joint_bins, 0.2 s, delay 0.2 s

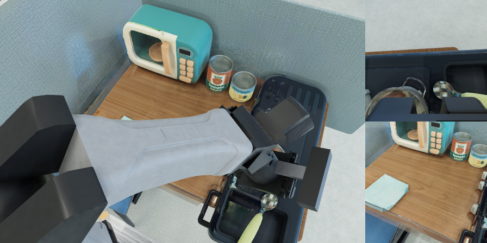R joints -36 91 57 -31 18 53, 264 -217 73, 15 -49 -86, -99 1 -17, 6. Camera 37 -150 607, 47 21 -86, 41 -91 0

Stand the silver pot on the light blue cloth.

138 113 117 127 127 125 0
